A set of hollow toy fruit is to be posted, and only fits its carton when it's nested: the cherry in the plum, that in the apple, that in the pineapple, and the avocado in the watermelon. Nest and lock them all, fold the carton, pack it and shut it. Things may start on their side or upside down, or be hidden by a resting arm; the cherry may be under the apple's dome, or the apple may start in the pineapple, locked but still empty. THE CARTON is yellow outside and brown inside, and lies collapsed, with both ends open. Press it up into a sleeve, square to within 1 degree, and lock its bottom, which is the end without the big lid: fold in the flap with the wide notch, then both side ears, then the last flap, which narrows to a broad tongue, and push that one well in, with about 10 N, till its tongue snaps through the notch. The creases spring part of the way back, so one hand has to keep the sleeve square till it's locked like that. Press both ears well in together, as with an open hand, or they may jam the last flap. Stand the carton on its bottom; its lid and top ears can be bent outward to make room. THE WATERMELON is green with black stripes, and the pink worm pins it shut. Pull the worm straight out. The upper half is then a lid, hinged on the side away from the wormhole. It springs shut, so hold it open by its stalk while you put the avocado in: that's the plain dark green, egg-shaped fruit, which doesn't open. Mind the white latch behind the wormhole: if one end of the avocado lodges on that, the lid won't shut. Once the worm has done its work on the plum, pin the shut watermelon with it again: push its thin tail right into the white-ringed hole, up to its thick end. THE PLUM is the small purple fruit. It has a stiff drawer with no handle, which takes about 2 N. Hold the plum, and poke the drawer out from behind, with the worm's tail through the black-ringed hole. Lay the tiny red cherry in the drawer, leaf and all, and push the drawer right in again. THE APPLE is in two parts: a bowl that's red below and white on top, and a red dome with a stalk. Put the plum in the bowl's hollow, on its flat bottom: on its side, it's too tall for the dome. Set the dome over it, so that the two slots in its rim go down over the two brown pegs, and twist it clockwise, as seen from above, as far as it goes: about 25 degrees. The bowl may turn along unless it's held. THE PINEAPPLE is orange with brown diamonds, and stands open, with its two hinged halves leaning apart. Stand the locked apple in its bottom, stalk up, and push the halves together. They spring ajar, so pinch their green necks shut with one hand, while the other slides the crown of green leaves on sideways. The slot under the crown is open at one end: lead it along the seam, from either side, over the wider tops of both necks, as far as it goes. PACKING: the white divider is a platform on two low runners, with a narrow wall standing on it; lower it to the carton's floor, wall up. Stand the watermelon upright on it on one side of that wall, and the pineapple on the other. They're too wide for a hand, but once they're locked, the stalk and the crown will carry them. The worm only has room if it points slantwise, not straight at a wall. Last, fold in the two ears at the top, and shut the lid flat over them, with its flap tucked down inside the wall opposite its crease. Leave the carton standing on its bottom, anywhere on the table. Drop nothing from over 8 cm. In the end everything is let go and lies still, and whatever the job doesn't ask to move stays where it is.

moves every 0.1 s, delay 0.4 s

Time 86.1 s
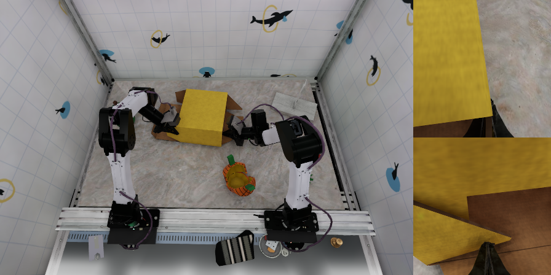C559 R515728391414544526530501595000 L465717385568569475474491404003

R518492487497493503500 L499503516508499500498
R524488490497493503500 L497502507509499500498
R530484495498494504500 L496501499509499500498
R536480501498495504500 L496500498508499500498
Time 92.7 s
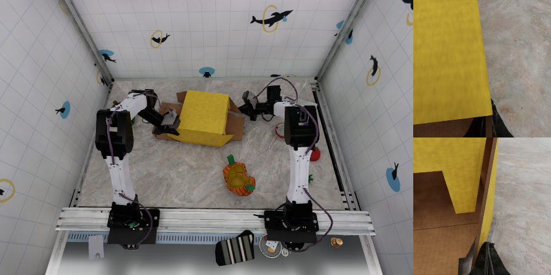C559 R533726424413540527530502595000 L465717384568570480473499404003

R479503495
R475504494500501499500
R472504496
R470504497
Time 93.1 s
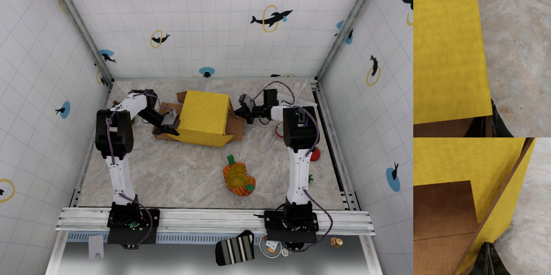C559 R529726420413541528531502595000 L465717384568570480473498404003

R470504498500498499500
R470503498501497500500
R484502494501497500500
R499500491
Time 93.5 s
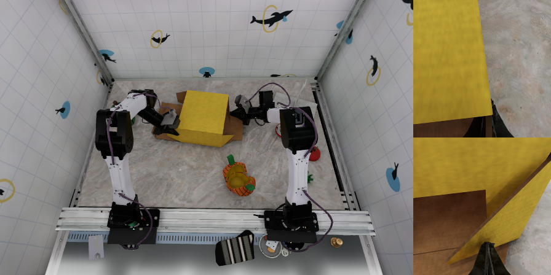C559 R524726419414541529533502595000 L465717384568570480473498404003

R511499487
R517498483
R520494484504499499500
R524494486505500499500
